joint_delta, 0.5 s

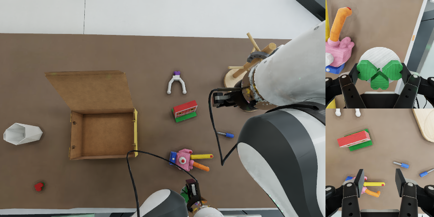R joints 32 5 -13 -94 0 99 17, 553 -201 272, 0 1 -100, 4 -100 -1, 50. L joints -35 10 -36 -114 7 121 9, 237 -119 98, -2 2 -100, -99 -17 1, 76. Camera 462 0 751, 15 -2 -99, 1 -100 2

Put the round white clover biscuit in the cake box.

R500500500500500500500501 L542330540375394500367460
